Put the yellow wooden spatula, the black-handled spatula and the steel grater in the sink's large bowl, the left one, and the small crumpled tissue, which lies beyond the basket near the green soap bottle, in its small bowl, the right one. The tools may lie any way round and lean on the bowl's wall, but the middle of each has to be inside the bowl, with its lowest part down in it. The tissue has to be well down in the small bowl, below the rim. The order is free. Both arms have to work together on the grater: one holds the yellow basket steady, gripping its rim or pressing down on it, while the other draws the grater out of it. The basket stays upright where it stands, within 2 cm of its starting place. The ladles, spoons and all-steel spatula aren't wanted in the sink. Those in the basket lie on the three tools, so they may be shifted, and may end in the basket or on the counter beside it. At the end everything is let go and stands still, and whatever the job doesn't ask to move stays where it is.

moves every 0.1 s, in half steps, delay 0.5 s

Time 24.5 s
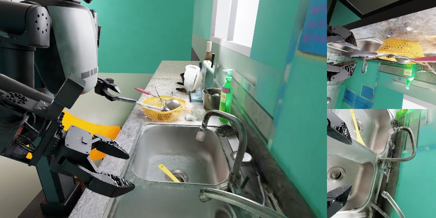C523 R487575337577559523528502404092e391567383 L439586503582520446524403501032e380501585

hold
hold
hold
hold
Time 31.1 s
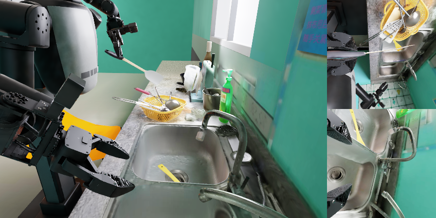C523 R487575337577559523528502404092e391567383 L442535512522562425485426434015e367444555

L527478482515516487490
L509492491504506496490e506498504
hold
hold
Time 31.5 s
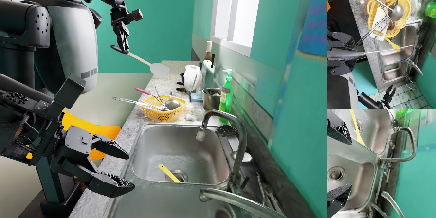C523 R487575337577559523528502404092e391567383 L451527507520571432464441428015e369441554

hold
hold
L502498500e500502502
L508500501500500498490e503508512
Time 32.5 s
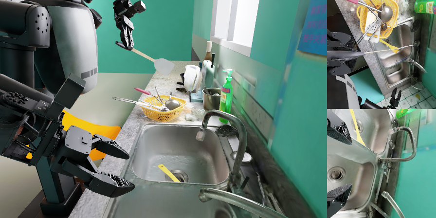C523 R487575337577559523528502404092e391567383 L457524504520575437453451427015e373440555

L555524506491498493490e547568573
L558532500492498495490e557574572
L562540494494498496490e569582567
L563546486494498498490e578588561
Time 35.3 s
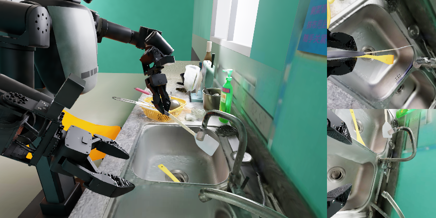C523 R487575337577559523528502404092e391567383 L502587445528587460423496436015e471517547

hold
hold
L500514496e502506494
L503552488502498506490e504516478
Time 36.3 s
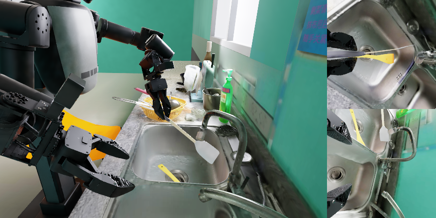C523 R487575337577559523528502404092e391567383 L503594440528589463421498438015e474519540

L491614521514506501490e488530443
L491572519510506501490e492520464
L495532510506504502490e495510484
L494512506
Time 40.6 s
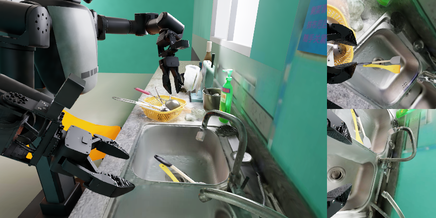C523 R487575337577559523528502404092e391567383 L514571474517591461421489440039e467498561

L544426585492496501500e473456522
L530456556
L512486523
hold
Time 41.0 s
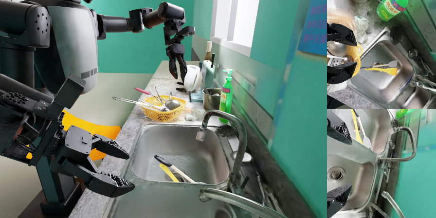C523 R487575337577559523528502404092e391567383 L522557491516588456422484440039e460493569

hold
hold
hold
L502506500500500502500e502500498
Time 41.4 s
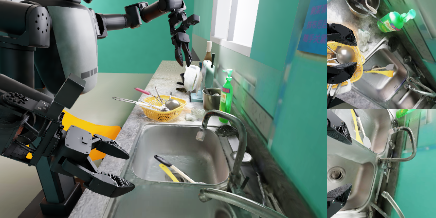C523 R487575337577559523528502404092e391567383 L528546504517586452423481439039e456487572

L498530498499500512500e513502489
L494562498500502522500e526504476
L488590505502502532500e540506463
L483610517507500540500e547506453
L480616533511498541500e550508442
L478610554517496541500e550508438
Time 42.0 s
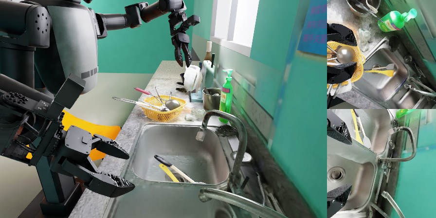C523 R487575337577559523528502404092e391567383 L528548504515586452423480439039e457487571

L479594570521496537500e546508437
L483576579522496533500e540508439
L488552583522496527500e534508444
L493532577521498521500e527506452
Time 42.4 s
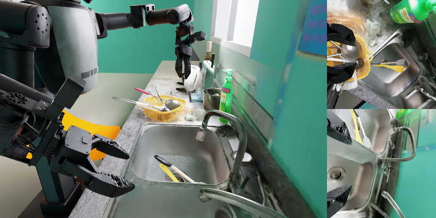C523 R487575337577559523528502404092e391567383 L525565505494588453429463440039e464488564

L498516562519498513500e519504463
L503506538513498507500e512502475
L503502518506500502500e505502490
L502502506
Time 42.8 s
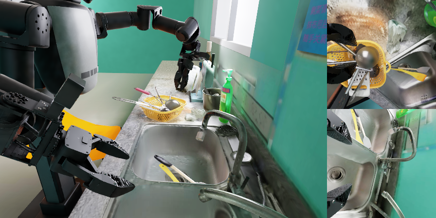C523 R487575337577559523528502404092e391567383 L521581518472589463441454434039e472489553

hold
hold
hold
hold
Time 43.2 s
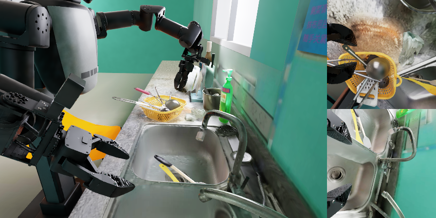C523 R487575337577559523528502404092e391567383 L520584528465589471446456429039e476490546

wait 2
R502500502494496500500e496498496
R509498507476488504500e483494485
R517496519454474507500e468488468
R525496542436458508500e455480455
R529502574426442509500e444470446
R528510616426430505500e438462438
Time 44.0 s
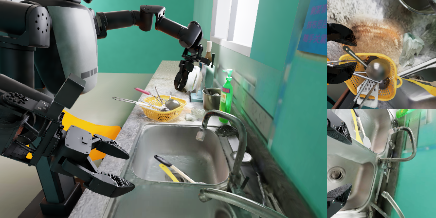C523 R487575337577559523528501404092e390566383 L520584528465589472445456429039e476490546

R515524659432418501500e436454438
R489540697442412500500e440450440
R457552717456410499500e448446443
R427552720472414498500e455448451
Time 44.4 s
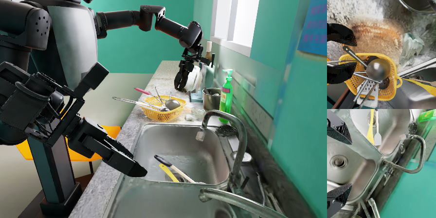C523 R492573342570569516548470418092e384563376 L520584528465589472445456429039e476490546

R407548695484424499500e465452458
R410534653492442501500e476462468
R436520591498466502500e487478481
R471508538500486502500e495490492
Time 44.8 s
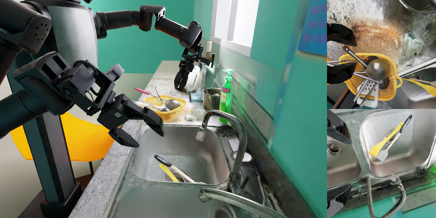C523 R494577375562576520578442478092e373555364 L520584528465589472445456429039e476490546

R493504509
hold
hold
hold
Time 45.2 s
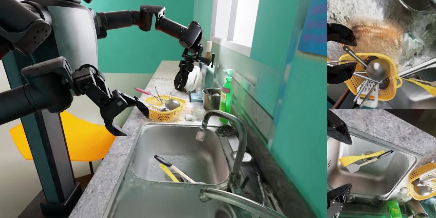C523 R479584409550578538577440522092e366547357 L520584528465589472445456429039e476490546

R505500508502496498500e506502498
R518504527506490494500e520510497
R532510554509482489500e540518497
R542512581513472483500e560526496
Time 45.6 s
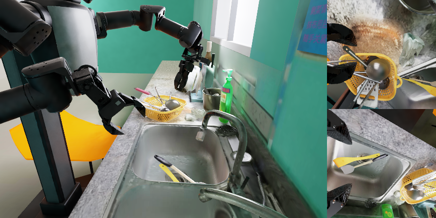C523 R477585412548579539577441525092e366546356 L520584528465589472445456429039e476490546

R543510603519462481500e576528495
R538508614521458481500e590526494
R528506616523456480500e600518493
R510504614525452482500e604510491
R497504596523452484500e604502491
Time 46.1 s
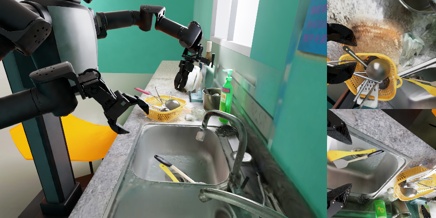C523 R481586421548573548570435529092e371548356 L520584528465589472445456429039e476490546

R489502575521456489500e602492491
R484500553520462493500e594486492
R482500531516466497500e582480492
R483500513512472499500e568480493
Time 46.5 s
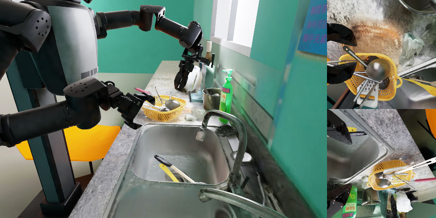C523 R487586445539556573549420536092e388552354 L520584528465589472445456429039e476490546

R490500501508482499500e550482495
R496500496504490500500e528488496
Re512494499
hold
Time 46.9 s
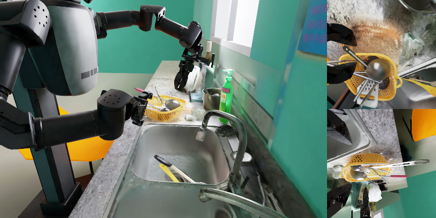C523 R483586459518540590531411534092e407551353 L520584528465589472445456429039e476490546

hold
hold
hold
L495532486e504522494
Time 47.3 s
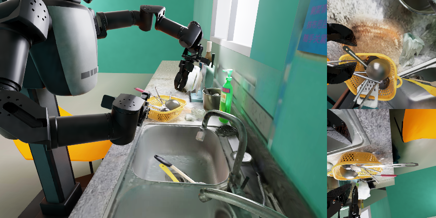C523 R480585460507535593527409532092e416548352 L520584528465589472445456429039e476490546

L481592461e505560488
L471610452e505572486
L476562466e503544490
L495514486
L506498496
hold
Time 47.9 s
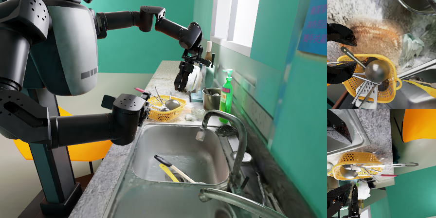C523 R481585460507535593527409532092e416548352 L520589527466590473445458428039e476492546

hold
hold
R504514534e511512519
R511538599e534532554
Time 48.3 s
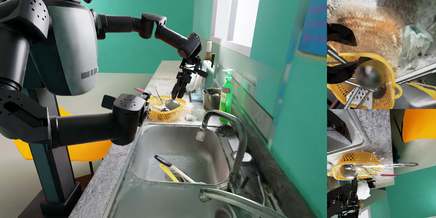C523 R481585460507535593527409532092e416548352 L517600522465590472445456429039e476500544

R504540622e539536568
R493518575e523520539
R499504518
hold
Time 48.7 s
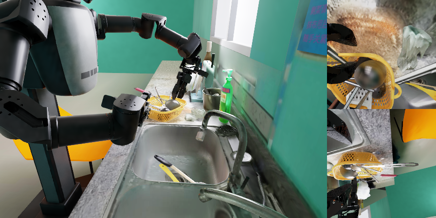C523 R481586461507535593527409532092e417548353 L517600522465590472445456429039e476500544

hold
hold
R502502500500500500460 L500500500500500500461
R502502500500500500460 L500500500500500500461
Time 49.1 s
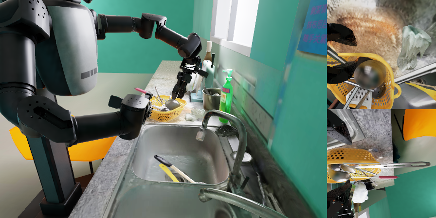C523 R482591477506535593527409532092e422553361 L517600522465589472445456429039e476500544

R500500502500500500460 L500500500500500500470
R498498502500500500460 L500500500500500500489
R498498502500500500460
R498500502500500500460
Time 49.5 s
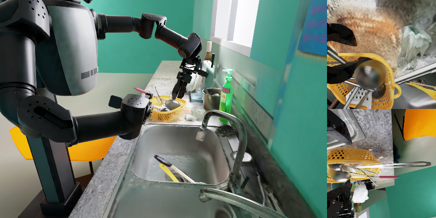C523 R482591477507535593527409532090e422553361 L517600522465589472445456429035e476500544

R498500500500500500468
R500500500500500500483
hold
hold
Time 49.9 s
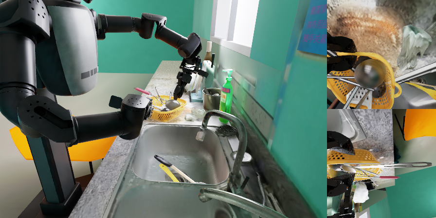C523 R482591477507535593527409532038e422553361 L517600522465589472445456429002e476500544

hold
hold
hold
hold
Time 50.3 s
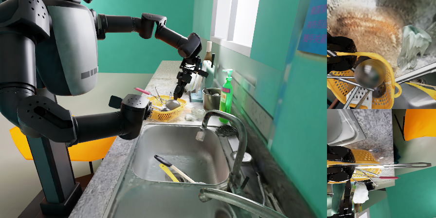C523 R482592477507535593527409533003e422552361 L517600522465589472445456429002e476500544

hold
R503484490492490497497
R506468478481482493497
R510458471477478490497
R510458471479478487497
R508456467481480489497
R505452462483484491497
R499448456485486491497
R495446452487486493497
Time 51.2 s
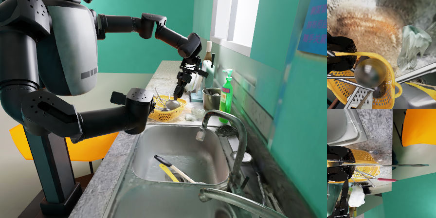C523 R482588474500543590522412542003e427550360 L517600522465589472445456429002e476500544

R493446450490488495497
R491446451489488493497
R491446451489488493497
R491446451490488495497
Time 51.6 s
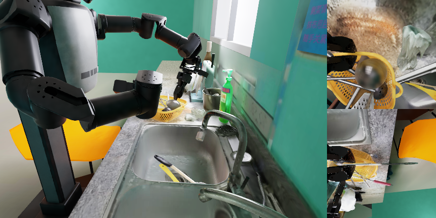C523 R482579468491554583510417555003e435542357 L517600522465589472445456429002e476500544

R491448451490488495497
R489448451489488493497
R493448450489490493497
R497448450489490493497
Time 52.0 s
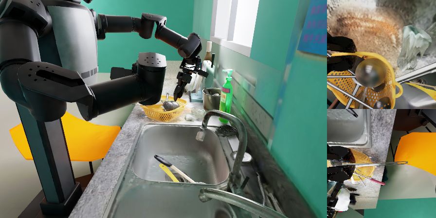C523 R480568458486561578502421562003e437534351 L517600522465589472445456429002e476500544

R506440439489488491497
R515430431491488489497
R529428426491490487497
R533428424491490485497
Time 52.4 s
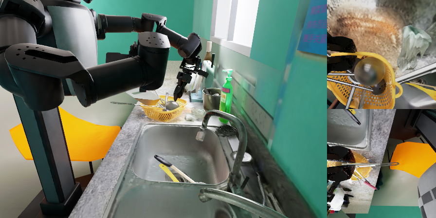C523 R478557449481566572493426567003e439525347 L517600522465590472445456429002e476500544

R523458454493496490497
R513488483
R502504496
R502502498
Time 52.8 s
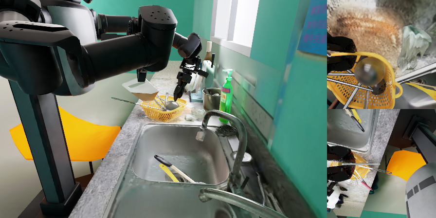C523 R478544436479572566482430570003e441515343 L517600522465590472445456429002e476500544

hold
hold
hold
R502508498e498500498
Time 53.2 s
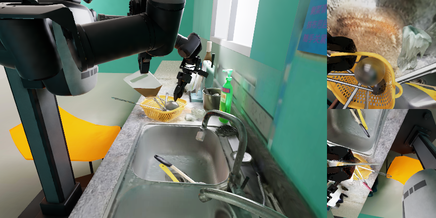C523 R481537429481575563476434571003e442509342 L517600522465590472445456429002e476500544

R502522498494506502497e496500496
R502542500490510505497e491500493
R498562502486512505497e487502491
R502582498482516505497e485502489
R504596496482520503497e481502487
R507608489482522499497e479502485
R511612485482520495497e477502486
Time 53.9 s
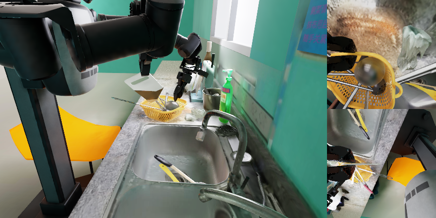C523 R482540429482577562479436574003e442508342 L517600522465590472445456429002e476500544

R515612481483520491497e477500486
R519608479485518485497e475500484
R520598477489516481497e473500484
R523584482492512476497e473500486
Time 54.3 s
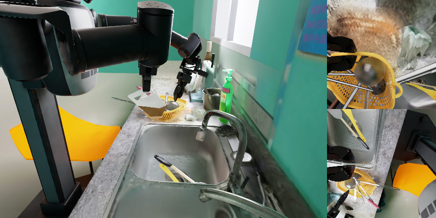C523 R484557428489583554491445583003e439508340 L517600522465590472445456429002e476500544

R521570485496506474497e473500486
R515554491500502474497e475500488
R512540495500500476497e475500488
R506526504502498478497e479500491
